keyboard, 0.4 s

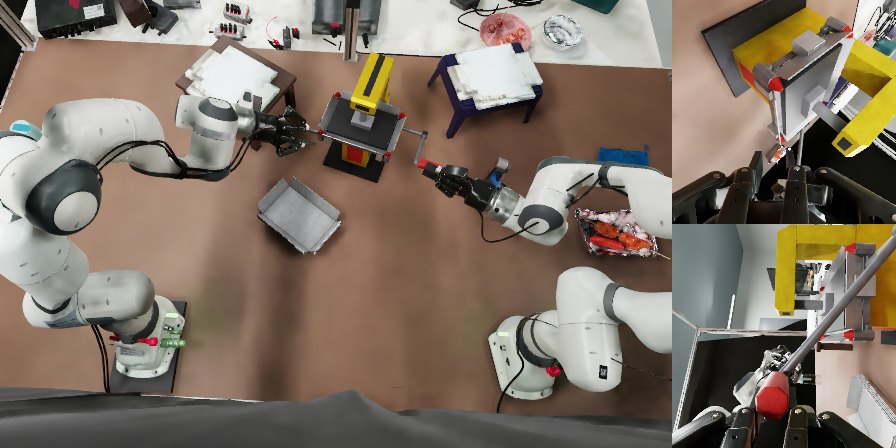R 256 1002 519, -88 -1 48, 0 100 3, 24. L -50 1041 637, 89 46 9, 27 -65 71, 26. Camera 1286, 2 94 35, 100 -2 0

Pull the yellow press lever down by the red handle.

R> d28 r49 w75 e6 x24
